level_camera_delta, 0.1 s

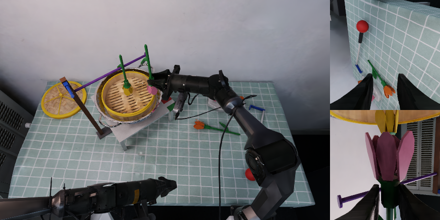R -46 543 433, -93 19 31, -32 -1 -95, 18. L 12 658 99, 73 65 22, -65 76 -7, 26. Camera 849, 0 87 50, 100 0 0

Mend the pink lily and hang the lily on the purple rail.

R500500500500500500482 L491525515515504520501
